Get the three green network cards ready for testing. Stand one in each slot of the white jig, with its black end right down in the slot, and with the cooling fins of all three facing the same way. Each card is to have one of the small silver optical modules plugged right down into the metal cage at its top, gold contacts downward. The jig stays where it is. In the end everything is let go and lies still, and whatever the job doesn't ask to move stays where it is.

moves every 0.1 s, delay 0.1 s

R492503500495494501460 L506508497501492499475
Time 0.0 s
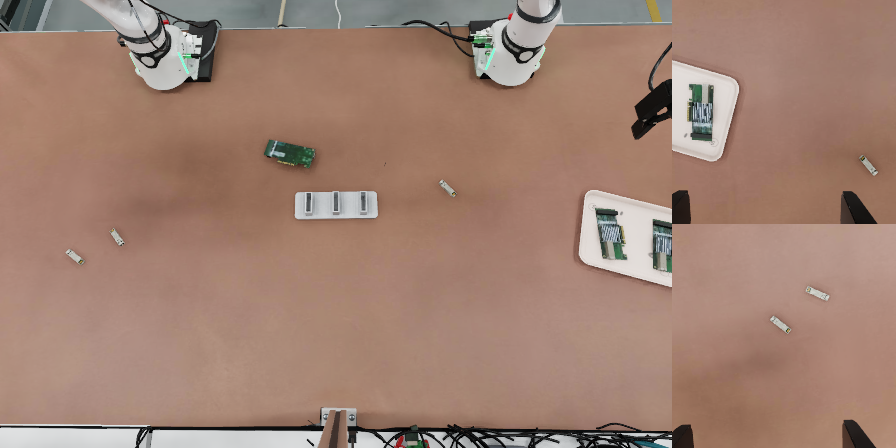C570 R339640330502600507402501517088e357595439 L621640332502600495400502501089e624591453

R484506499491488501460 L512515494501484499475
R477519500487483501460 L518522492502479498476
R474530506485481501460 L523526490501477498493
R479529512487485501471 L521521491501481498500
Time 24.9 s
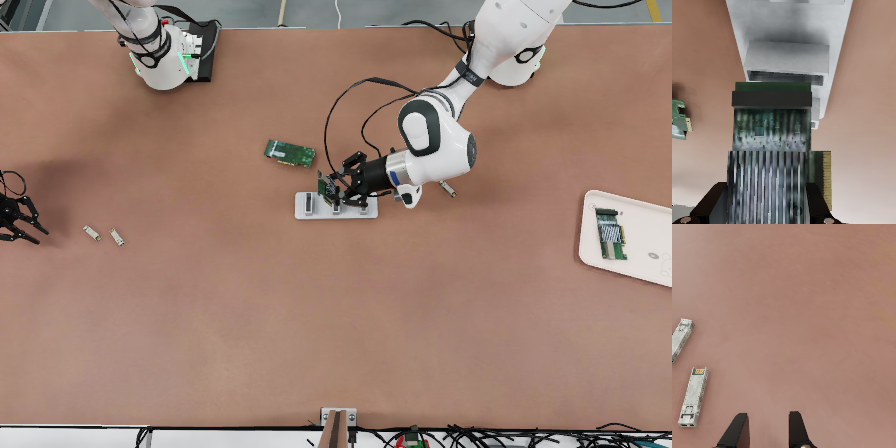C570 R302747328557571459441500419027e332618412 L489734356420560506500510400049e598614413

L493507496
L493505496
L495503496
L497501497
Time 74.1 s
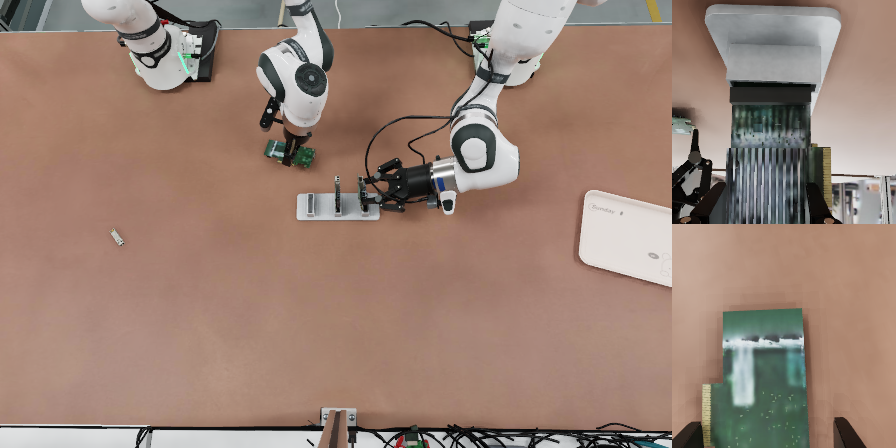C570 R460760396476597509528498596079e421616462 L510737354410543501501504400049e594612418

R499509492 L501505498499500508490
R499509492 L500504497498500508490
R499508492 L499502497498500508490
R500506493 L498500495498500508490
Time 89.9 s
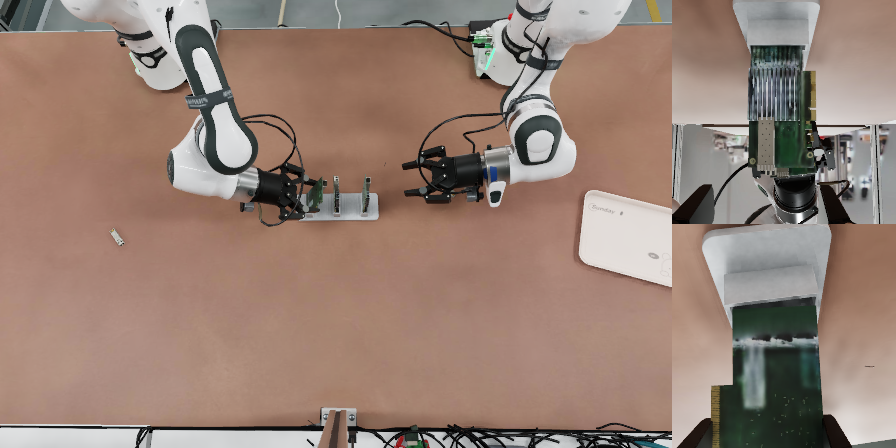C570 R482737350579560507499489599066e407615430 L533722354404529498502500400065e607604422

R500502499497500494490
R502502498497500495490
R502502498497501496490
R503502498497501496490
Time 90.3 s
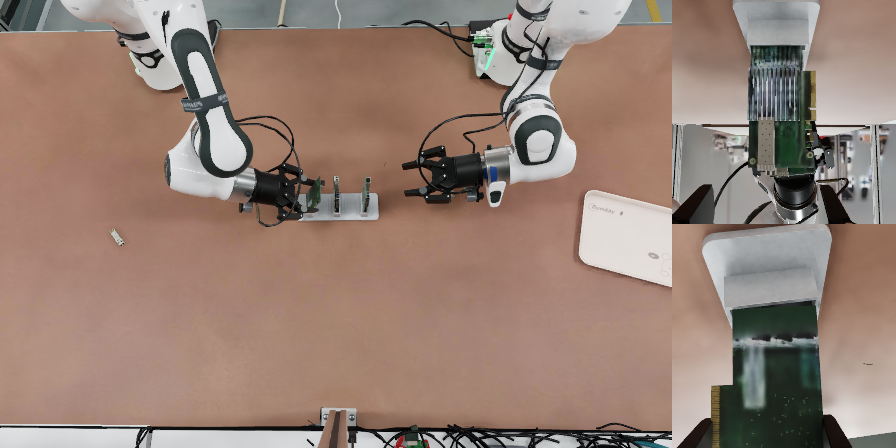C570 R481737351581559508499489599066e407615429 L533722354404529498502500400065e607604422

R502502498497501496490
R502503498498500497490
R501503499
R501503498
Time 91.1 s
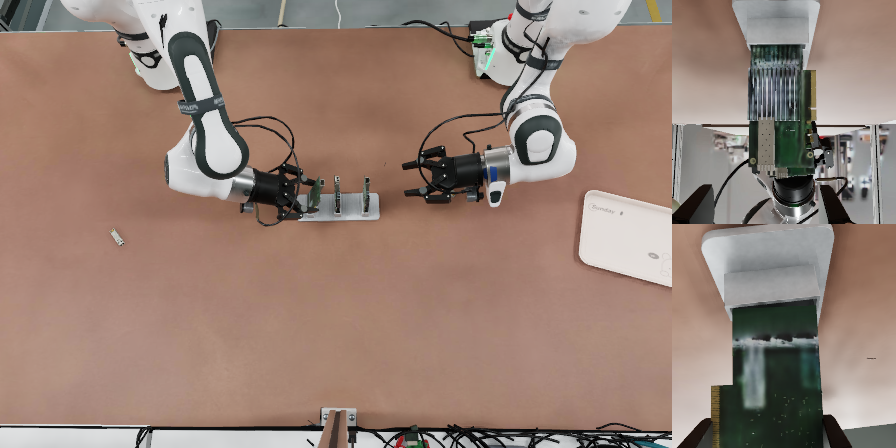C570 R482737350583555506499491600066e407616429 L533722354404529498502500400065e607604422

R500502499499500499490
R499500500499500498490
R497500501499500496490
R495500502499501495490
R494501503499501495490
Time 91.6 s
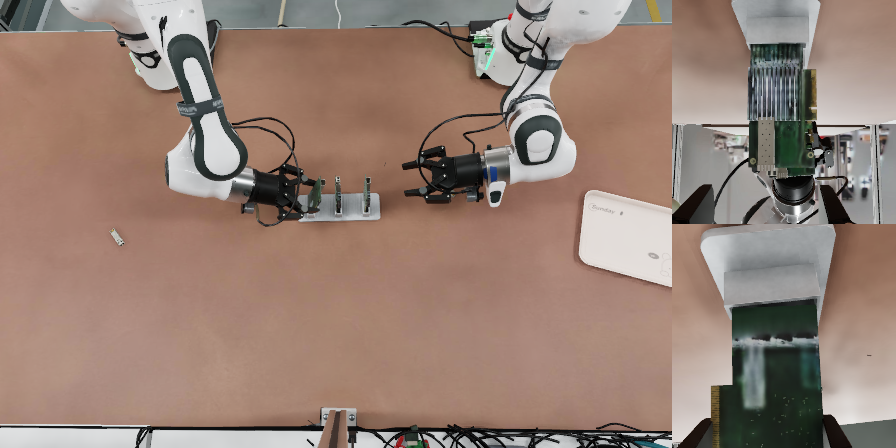C570 R482737350585553505498492600066e407616429 L533722354404529498502500400065e607604422

R492501504499501495490
R492502505498501495490
R492503505498501495490
R492504506499502495490
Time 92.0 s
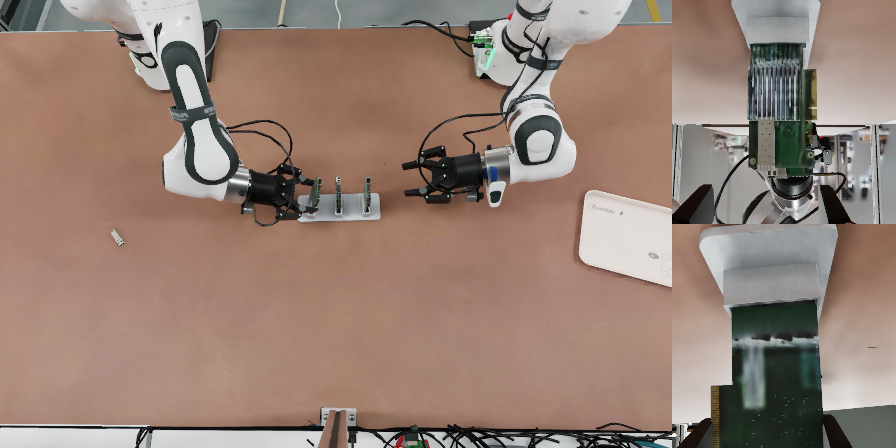C570 R481737350588548504499494600066e406617428 L533722354404529498502500400065e607604422

R492505506499502495490
R491506506499501495490
R491507507499501495490
R491508507500501495490
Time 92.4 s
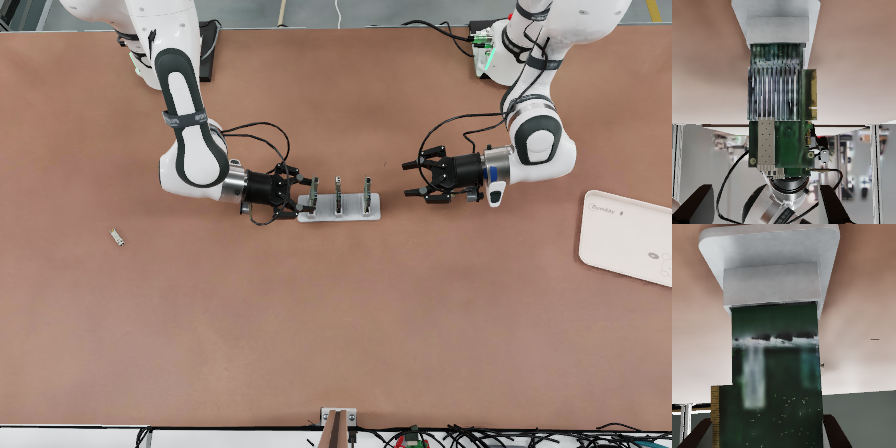C570 R480736351591541502499497600066e406617426 L533722354404529498502500400065e607604422

R492509508500502496490
R492510508500502496490
R492511509500502497490
R493512509500501497490
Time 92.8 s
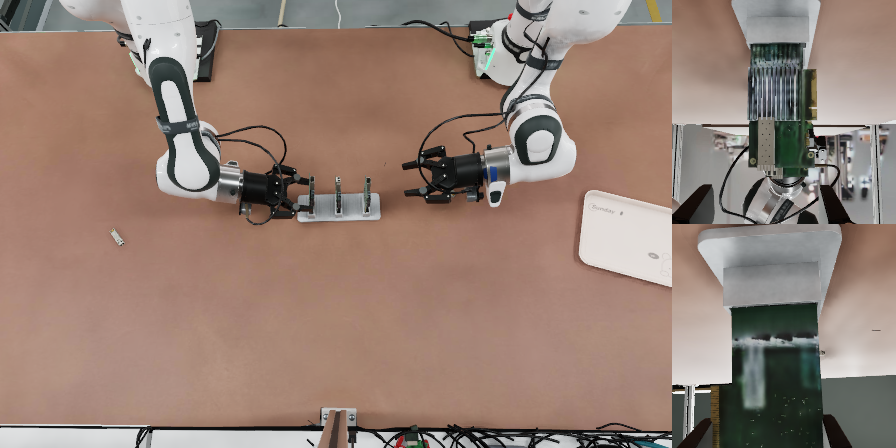C570 R479736351594535500500499600066e405618425 L533722354404529498502500400065e607604422

R493513509
R494513509501501499490
R495511509
R497504507
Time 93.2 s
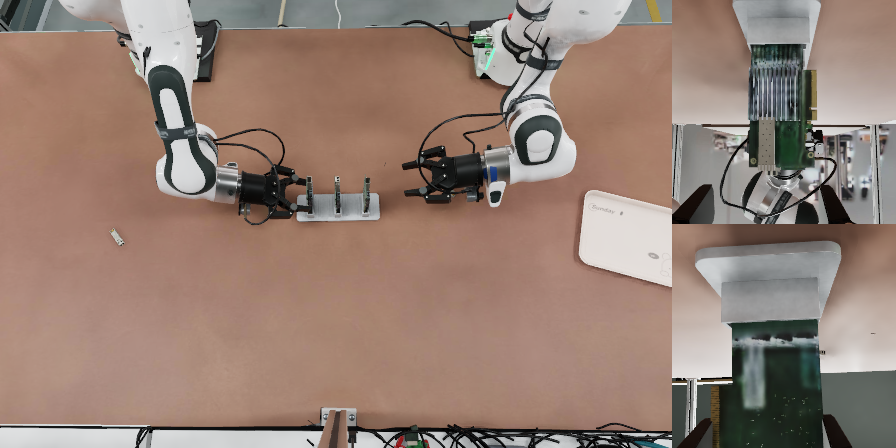C570 R478739352594533499501499600066e406619423 L533722354404529498502500400065e607604422

R498497505
R498494504
R498493504
R498493504
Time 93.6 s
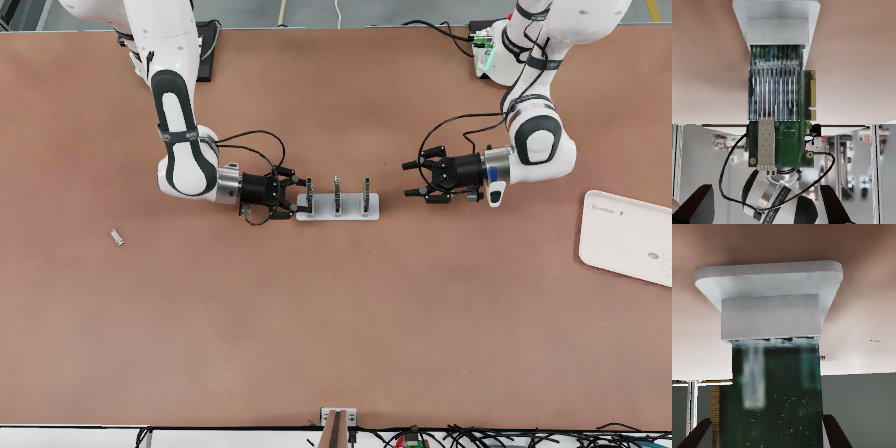C570 R477741352594533499501499600066e407621423 L533722354404529498502500400065e607604422

R498493504
R498493505
R498493504
R499494504
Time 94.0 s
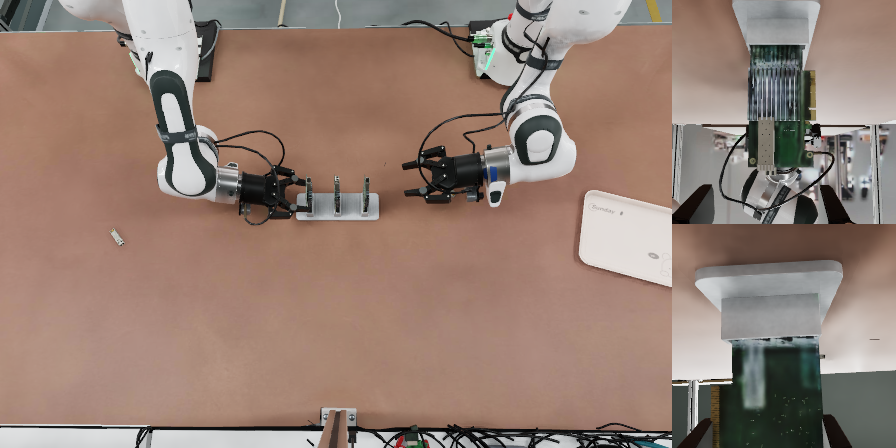C570 R477741353595532499502499600066e406620422 L533722354404529498502500400065e607604422

R499495503
R500497502
hold
hold
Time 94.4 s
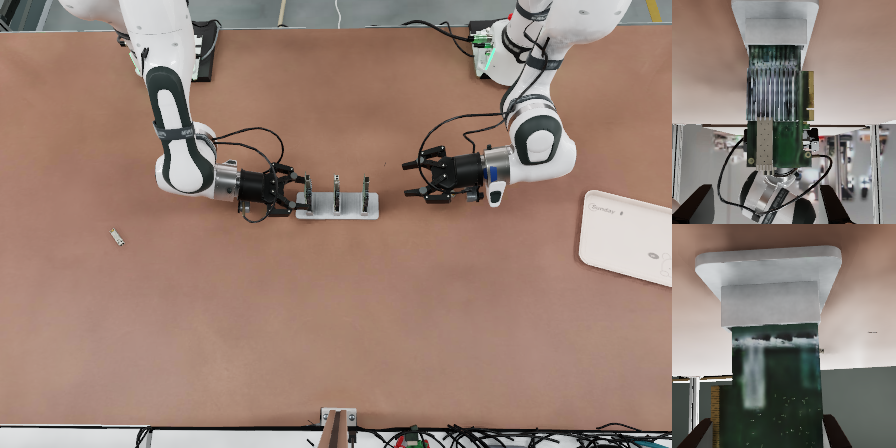C570 R477739353595531498502498600066e405619423 L533722354404529498502500400065e607604422

R500503500
R500503500
R500503500
R500503500
R500503500
R500503500
R500503500
R500503499
R500503499
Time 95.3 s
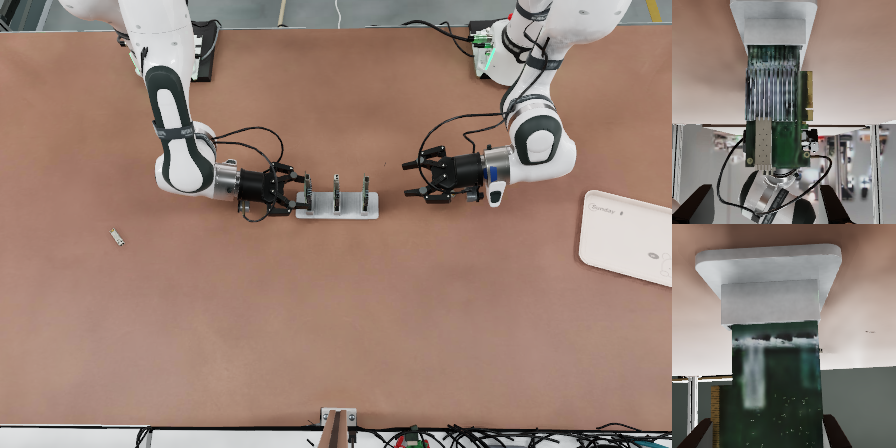C570 R477739354595531499502498600066e405619423 L533722354404529498502500400065e607604422

R500503499
R500503499
R500505499
R500507499
R500509499
R500511499
R500512499
R500513499
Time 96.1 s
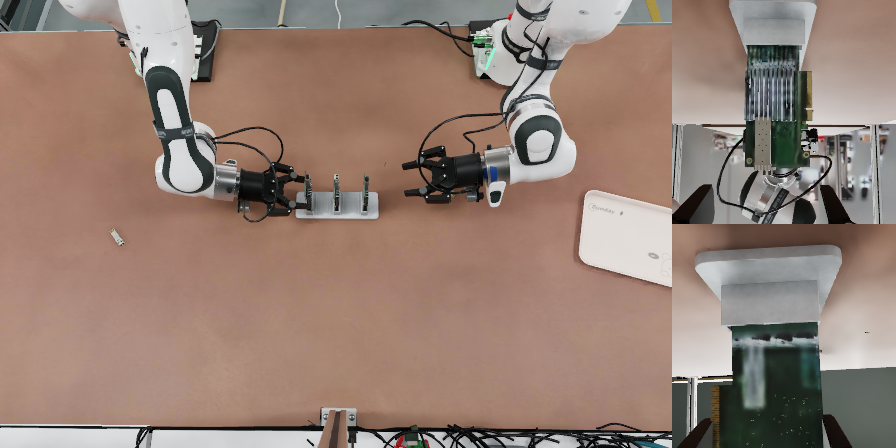C570 R477739354595532499502498600066e405619423 L533722354404529498502500400065e607604422

R501512499500500500518
R501511498500500500518
R501509498499500500518
R501508497499500499514
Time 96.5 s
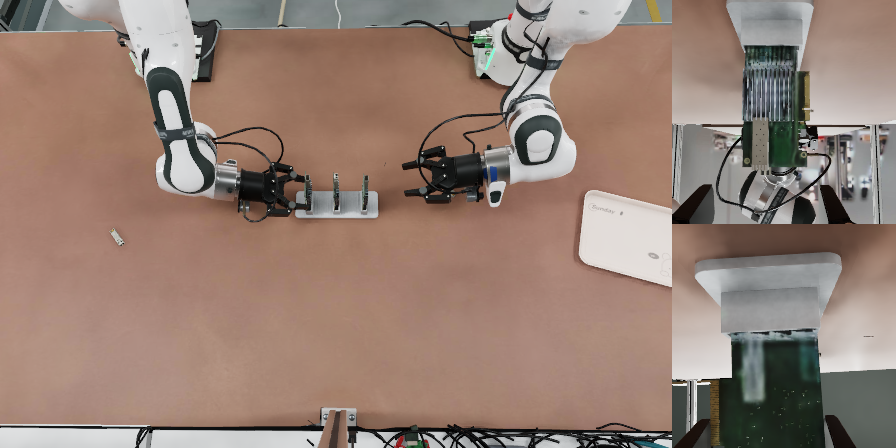C570 R477740354595532499502498600069e405619423 L533722354404529498502500400065e607604422

R501506496
R502504495
R502501495
R502499496
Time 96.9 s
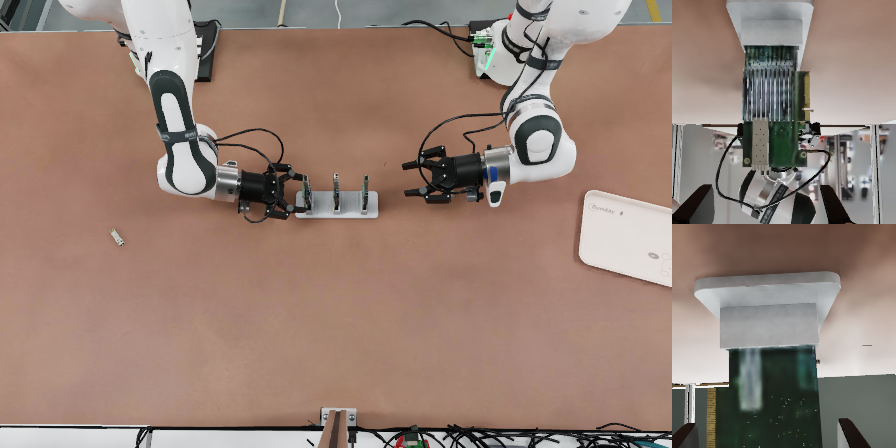C570 R476742355594533500501499600084e406620422 L533722354404529498502500400065e607604422

R502497497
R501497497
R500498498
R500498499 L502485500500500500462
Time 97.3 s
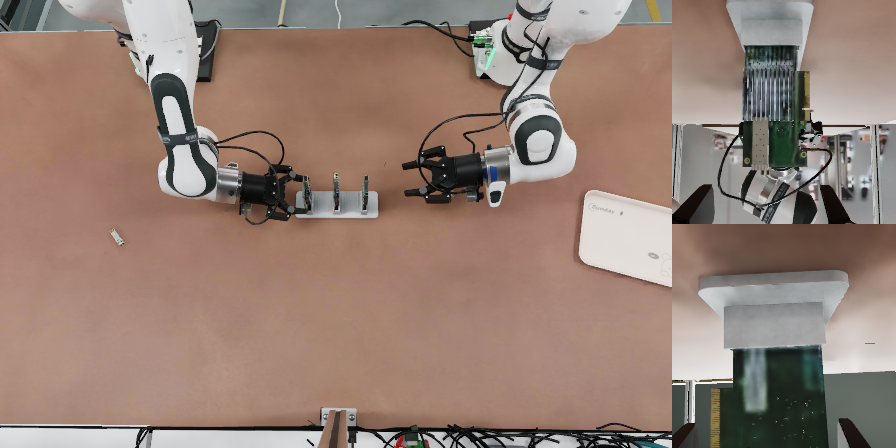C570 R477742354595532499501499600084e406621422 L533722354404529498502500400065e607604423

L503470500500500500462
R499499500 L505457501501501500464
L506461502502501499480
R496499501 L509460504502501497500
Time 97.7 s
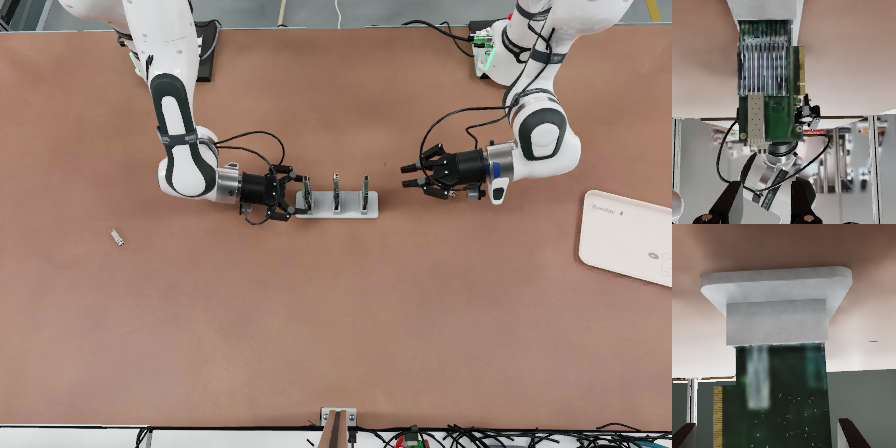C570 R477742353595531499502499600084e406621422 L532714354404527498502499400030e610601426

R493498501 L511460505502502497500
R490497501 L511457506501503496500
R491497503 L510465505502502497500
R485496505 L510464505500503496500
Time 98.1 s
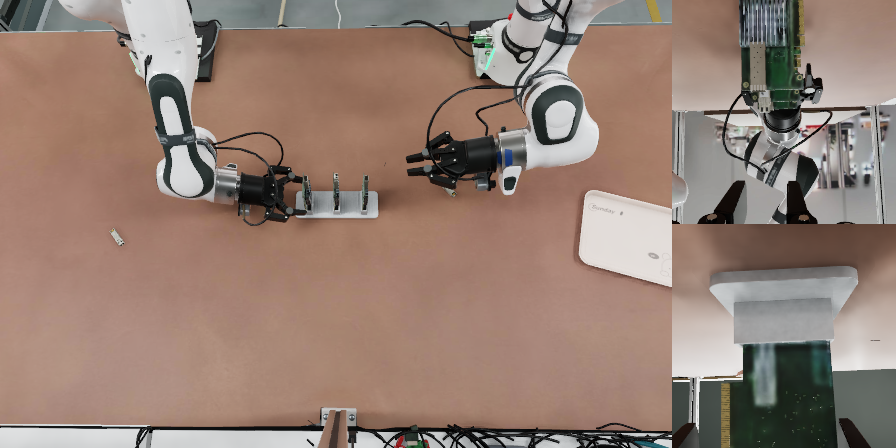C570 R476742352595531498502499600084e406621422 L533703354404527498501497400027e614596434

R480494507 L510463506500503495500
R475492507 L510459506499504494500
R477491508 L509466505499503495500
R471486505501500506460 L510464506496504494500
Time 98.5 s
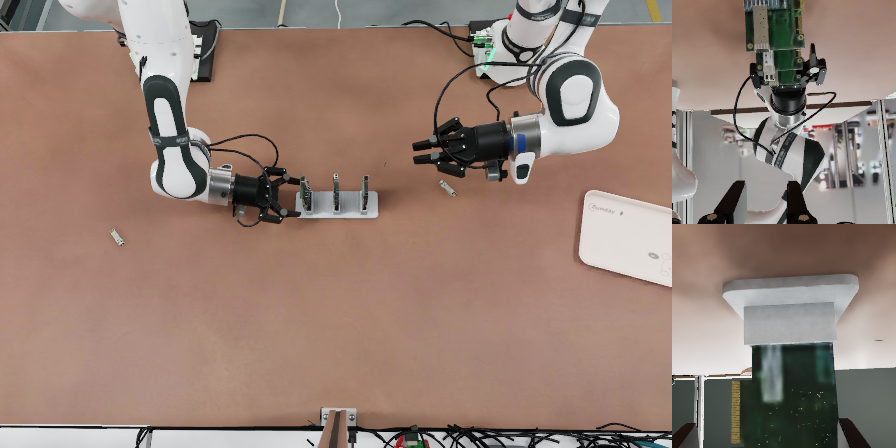C570 R472741351595531497503500600084e405621421 L535689355404530500498494400027e620593444

R467480502502501510460 L511464508494506492500
R463474500502503513460 L512461509492506491500
R459474496504506517460 L512461509488507488500
R457476495505508521477e467457532 L511464509485507487500
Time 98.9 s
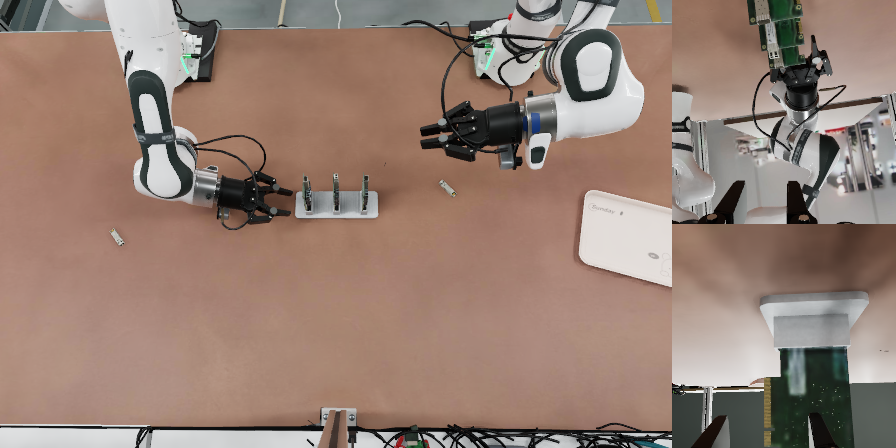C570 R463740347592538494506501600047e402617422 L538678358406535503491485401027e625591454

R467481501505506517485e472464528 L508474507488505489500
R467484500506507518500 L506482507487504487500
R462488498506508520500 L507489508486505485500
R469492500506507517500 L506495507489503488500
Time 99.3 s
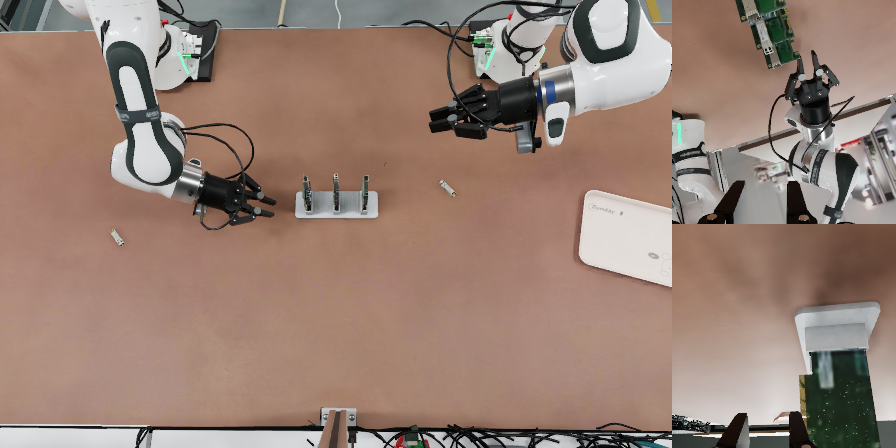C570 R452736342584554489513500599028e396610427 L540669360411545502483471406027e630590464

R468491498506507518500 L506495507488503487500
R464492496506508520500 L508498508485503485500
R470493498505507516500 L507499506489502487500
R469490494505508516500 L507499507487502486500
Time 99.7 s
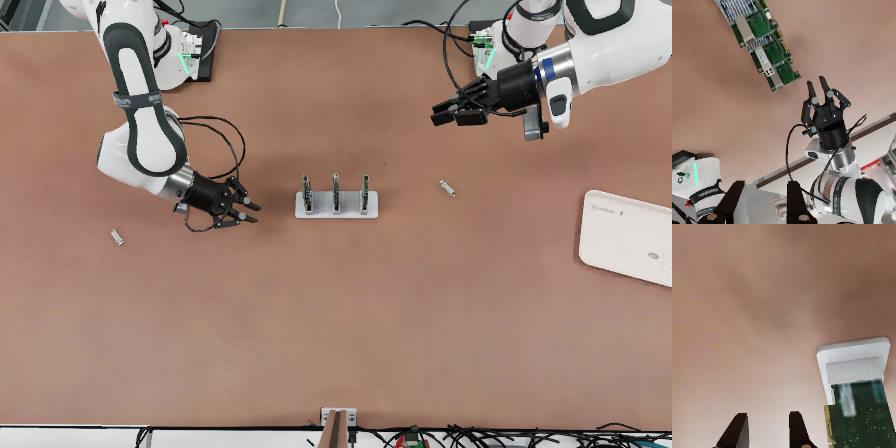C570 R442736338571569486520499598028e394607431 L542668363417555498475460412027e632590471

R464491492506509519500 L509502507485502484500
R457491488507510522500 L510505508483502482500
R457489483507511523500 L510506509482502480500
R458489482506511523500 L511508510482501479500e498507534
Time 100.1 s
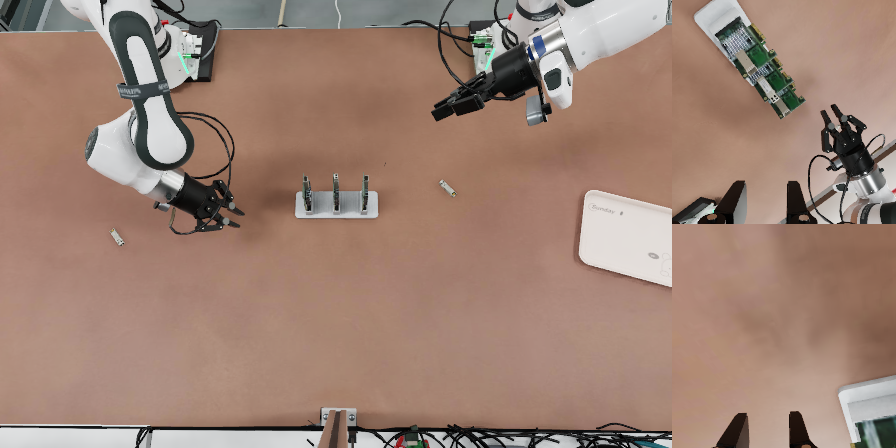C570 R430737335556582487528496596028e394605433 L543669365426567491465450421027e634591478

R457491481506512523500 L513509509483501479500
R456494480507512524500 L514512508483500478500
R455497479507512525500 L515514507484499477500
R455500477508511525500e521516492 L514516507484499477500
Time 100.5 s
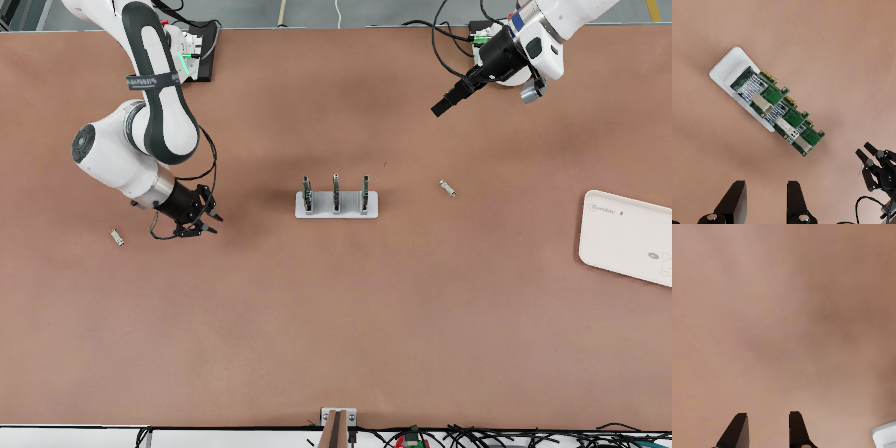C570 R417735331535593490539495592028e395605434 L545674369441578480451445432027e633593487

R455503478509510525500e526522488 L513518507485498476500
R454504478510510525500 L513520507486498476500
R452504477511511526500 L513521506486497475500
R450504477511511526500 L513522505487496475500
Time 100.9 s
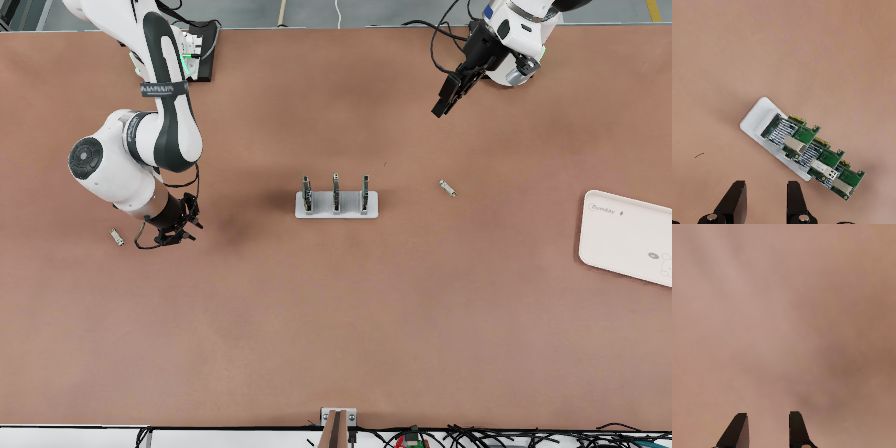C570 R404736327514599498549495587028e400610431 L548681373461586468437450441027e628596495

R450504476512511526500 L513523504487496475500
R448505477512510526500 L512526504488495475500
R447504477513510526500 L511528504488495475500
R447504478513510526500 L511531503489494474500
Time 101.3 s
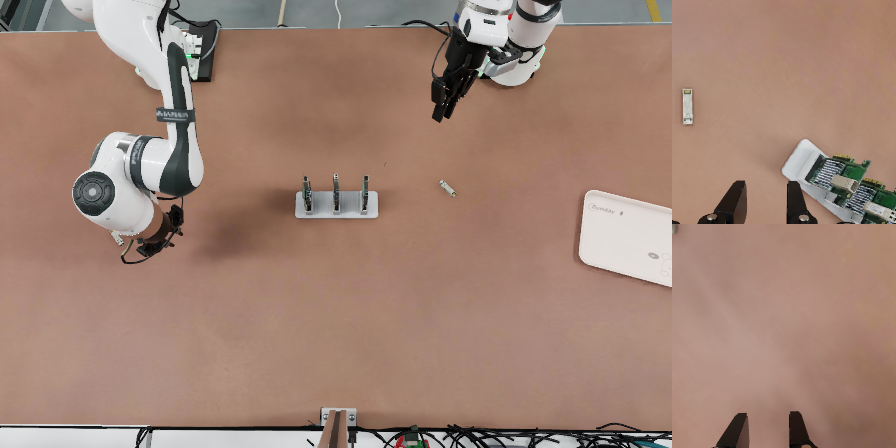C570 R391738324493599512558494581028e407620424 L552692377486589457426462444027e619599501

R447503479513510525500 L510533502489494474500
R461500481508507520500 L506520499492495482500
R465500482508506518500 L504520499493495484500
R466499485509506518500 L503522499493495483500
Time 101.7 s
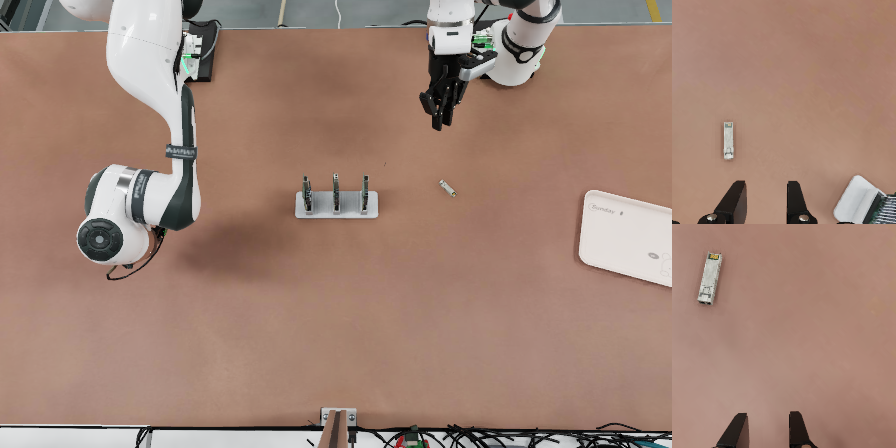C570 R378741322478594526565494575028e409631415 L555703379508587451421475444027e608602504

R469498487508506517500 L501521499494495484500
R468499486508506516500 L498525499494495485500
R467501486508506516500 L495526497494495486500
R466501486509506516500 L493529497494495486500
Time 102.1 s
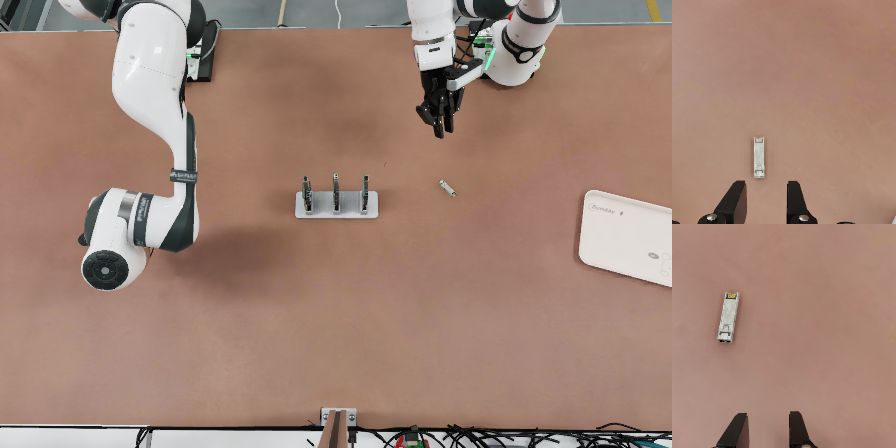C570 R369742321468586539571494570028e407642406 L560716381526582448420487441027e596606504

R473500486506504514500 L490519495495496489500
R473503487506503514500 L488520494495497491500
R472506490506503514500 L486522493495498492500
R470507492507504515500 L485527494495498493500
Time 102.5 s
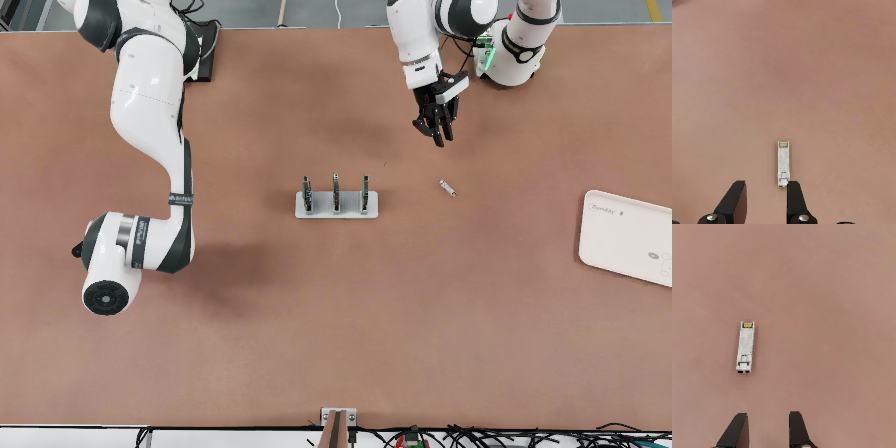C570 R361745321463579549575494566028e401652399 L563727382538577449422497437027e585610502

R473506491505503513500 L483522493495499494500
R480502489502502511500 L480519491495500497500
R488497488500500509500 L477515490495501499500
R494492489498500507500 L475513491495501501500
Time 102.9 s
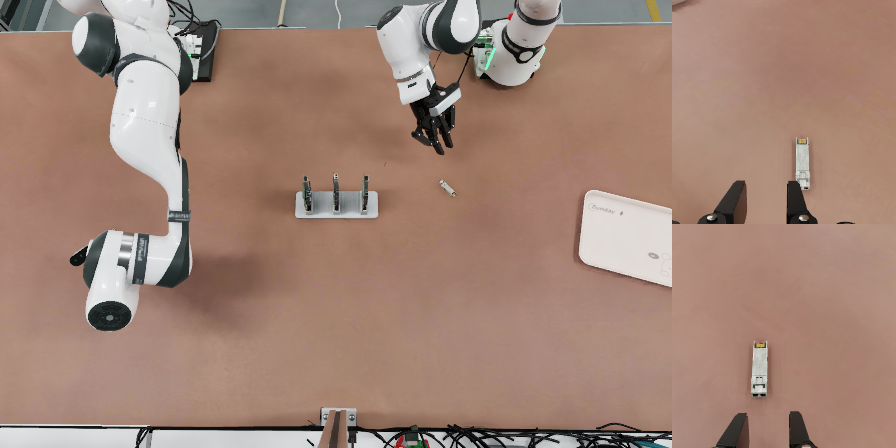C570 R355749321460572556578494563028e396661394 L565738383546573449424503435027e576616499

R497489490498499506500 L474511492496501502500
R497489491497500506500 L472509493496501503500
R496489492498500506500 L471506493497501504500
R497492493498500504500 L470505494497501504500
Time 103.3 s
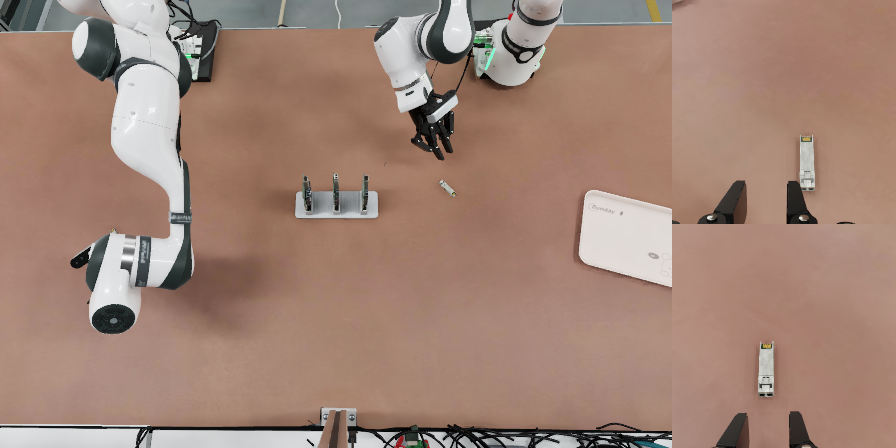C570 R354748320457571556577497563028e395662393 L566743382549571448424505435027e571620498

R498495496 L470504494497501505500
R498499498 L470504494497502505500
L470505494497502505500
L470503494497501505500
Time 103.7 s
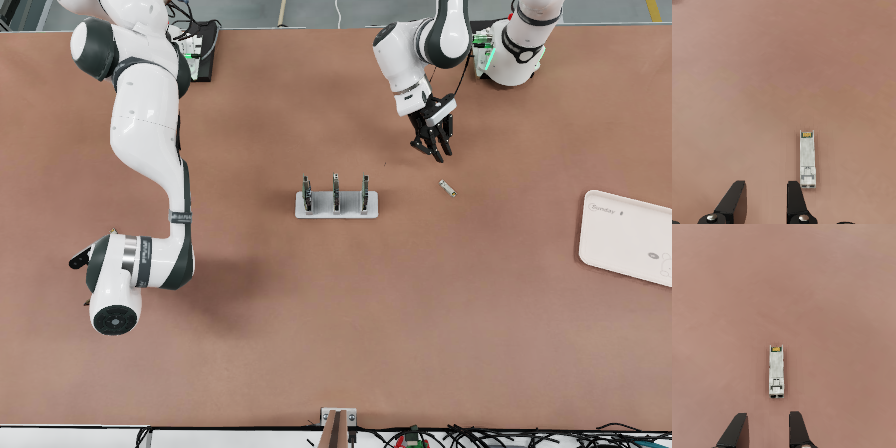C570 R354747318455570555577500563028e394662393 L567746382549570448424505435027e569621497

L470500495497501505500
L469497494497501505500
L469496495497502505500
L469496495497502505500
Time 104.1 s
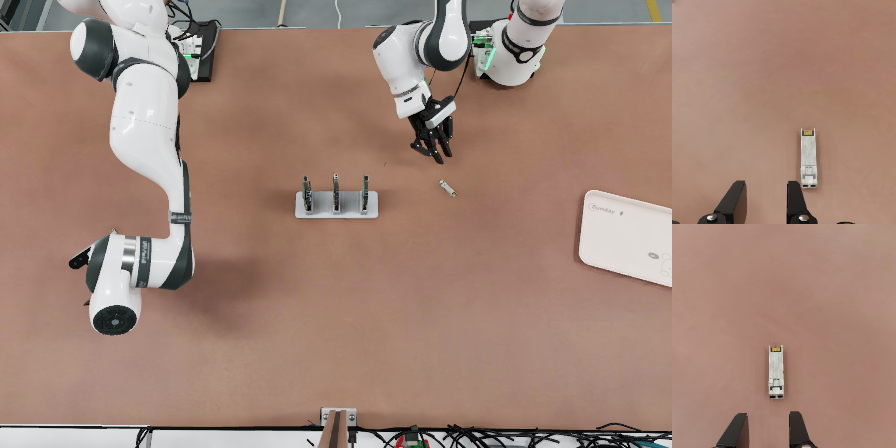C570 R353747319455570555577500563028e394663393 L567747382550570448424505435027e568623497

L469496496497502505500
L474496496497501504500
L483497497498501503500
L493498499
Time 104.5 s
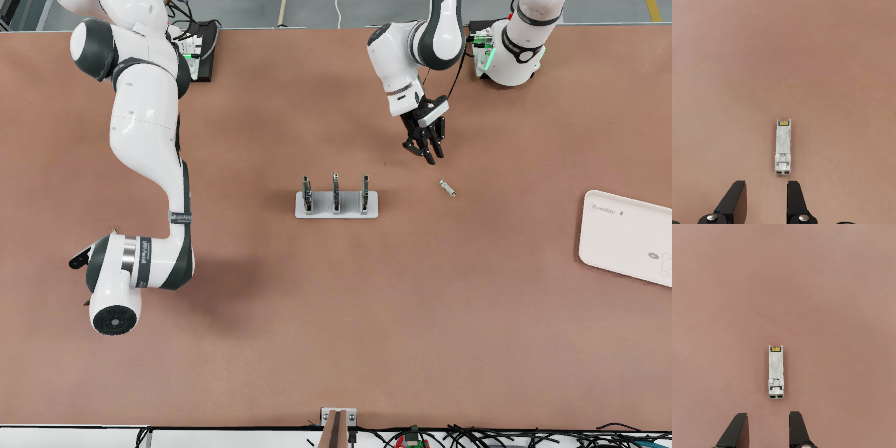C570 R353747319455570555577500563028e394663393 L560747381546571446423501436027e567623497

L499499500
hold
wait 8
L510507491
L517514482
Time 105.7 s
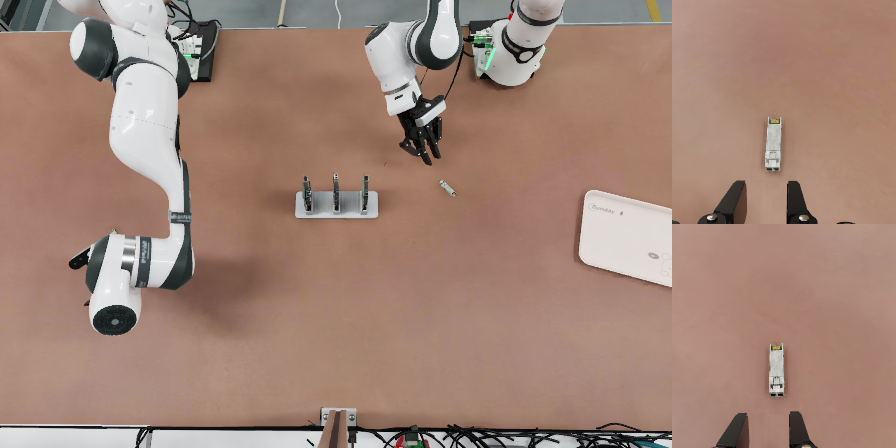C570 R354747318455571555577500563028e394662393 L559746380545571445423500436027e567624497

L519516478
L519521477
L515521481
L510521485
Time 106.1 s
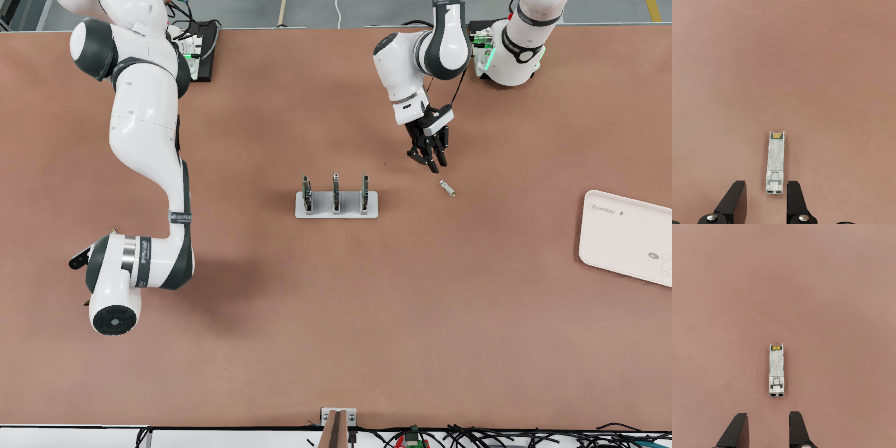C570 R354747318455571555577500563028e394662393 L564751375545571445424498435027e563626493

L507518488502502498500
L504515490502502499500
L501512490502503499500
L498508492502503499500
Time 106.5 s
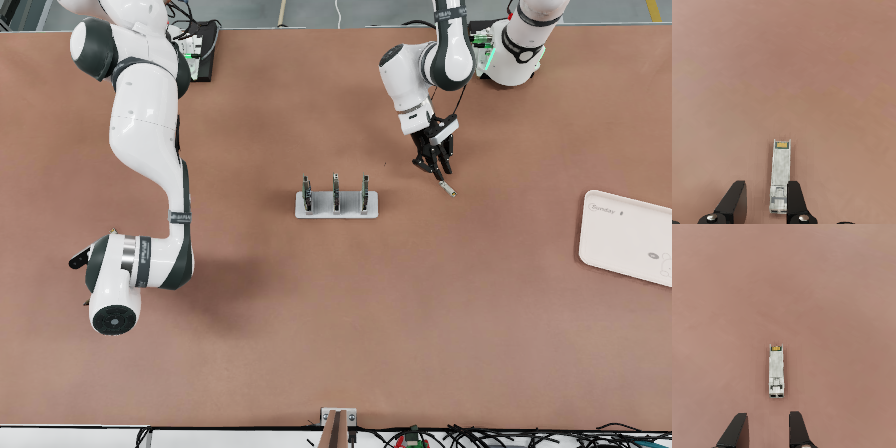C570 R353747319455571555577500563028e394662393 L568755373546570446424499435027e559629490

L497508493502502499500
L496509494502502499500
L496510494502502499500
L496510493502502499500
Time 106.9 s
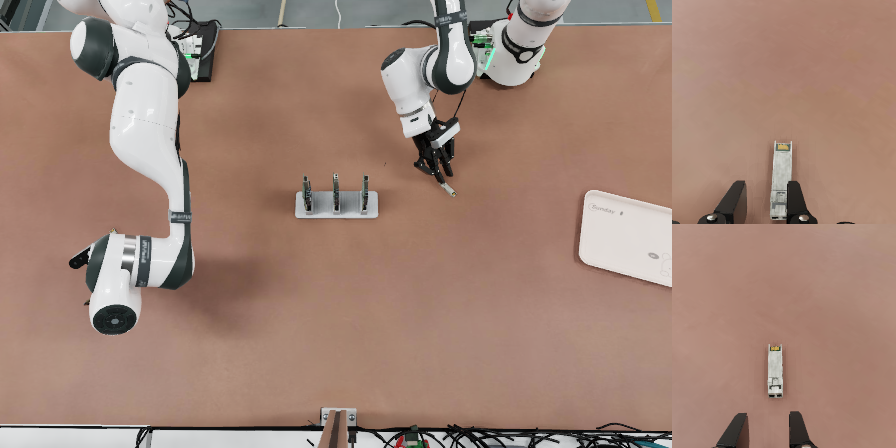C570 R354747319455571555577500563028e394662393 L569757372546570446424499435027e558631488

L496509492502502499500
L495507493502502499500
L494505494502503499500
L494505496502503499500
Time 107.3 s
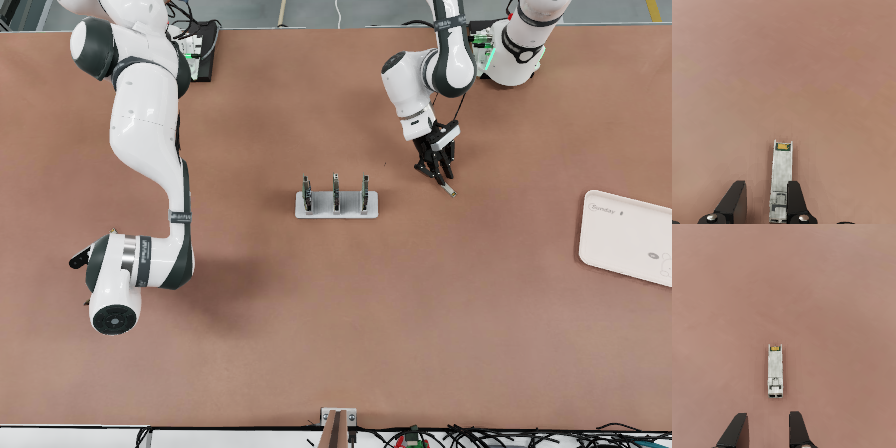C570 R354747319455571555577500563028e394662393 L570759371546570446424499434027e557632488

L494504496502503499500
L494504497502502499500
L495504497502502499500
L495504497
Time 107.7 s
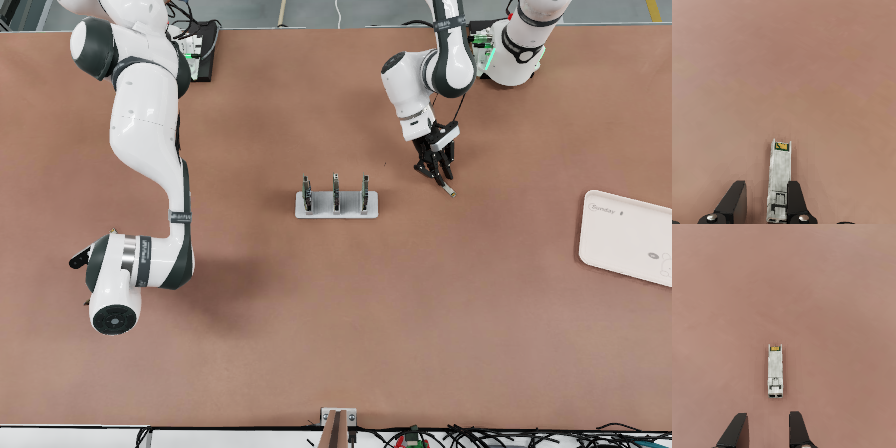C570 R354747319455571555577500563028e394662393 L569759371546570445424499435027e557632487

L497504498
L498502499
hold
L500498499
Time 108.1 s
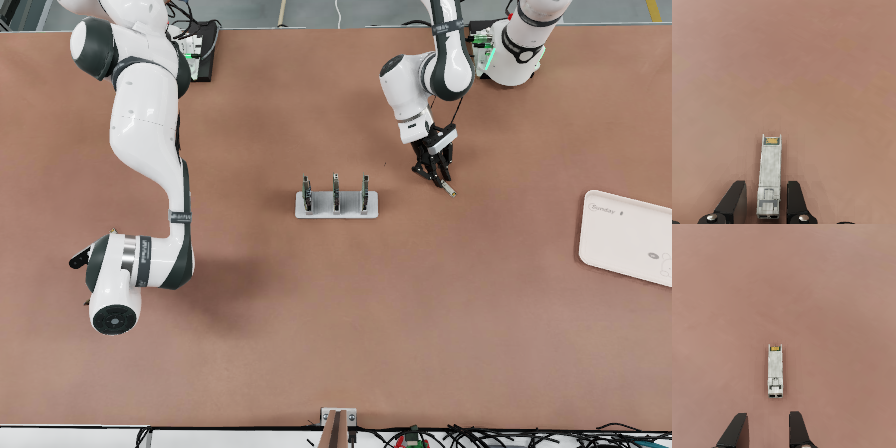C570 R354747319455571555577500563028e394662393 L568761370546571446423501436027e556633486

L500498500
L500498500
L500498500
L500498500
L500498500
L500498500
L500498500
L501497500
L501497500
L501497501500500500472
L501498502500500500472
L500499502500500500474
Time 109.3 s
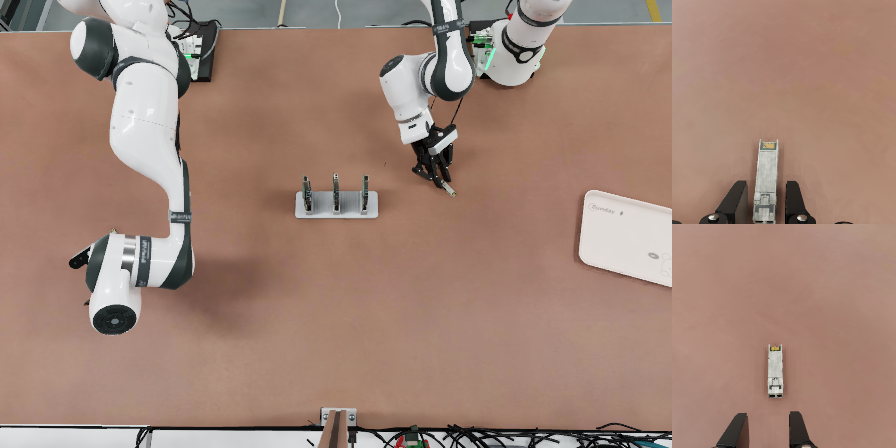C570 R354747319455571555577500563028e394662393 L568760369546571446423500436019e556633486

L500499503500501500487
L500499503500501500487
L501499503500500500487
L502499502
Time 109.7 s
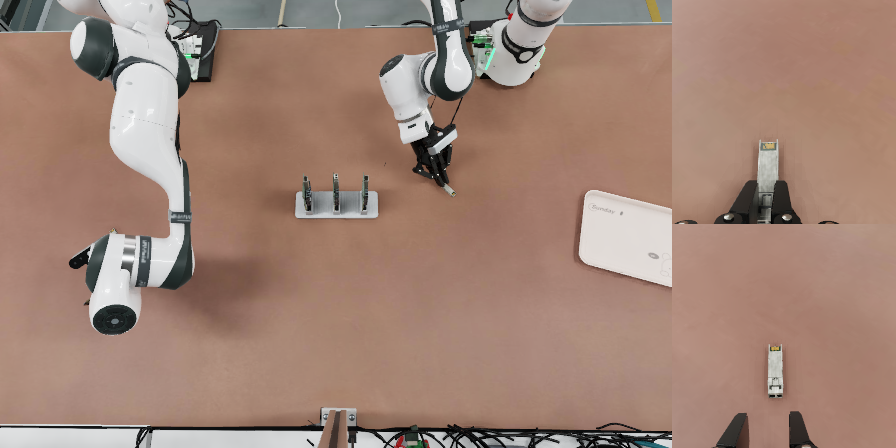C570 R354747319455571555577500563028e394662393 L568760369545571446423500436013e556633486

L503499501
L503499501
L503500502
L502497502
